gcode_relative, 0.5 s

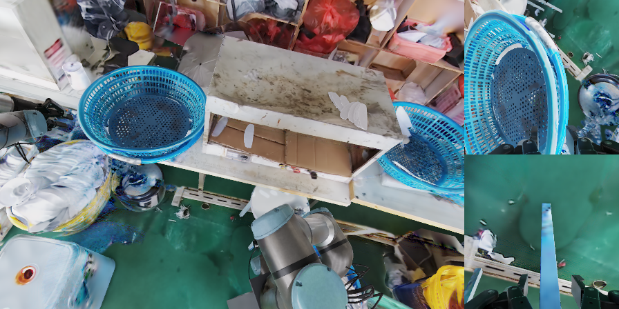R 283 -525 242, 52 0 -85, 9 99 6, 56. L 786 234 958, 21 -63 -75, -23 72 -66, 36. Camera 62 -60 1703, 48 -29 -83, -33 -93 13

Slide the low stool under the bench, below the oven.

T1 G91 G1 X7.8 Y0.3 Z-9.0 A0.0 B0.0 C0.0 S55.8
T2 G91 G1 X0.0 Y0.0 Z0.0 A0.0 B0.0 C0.0 S36.4
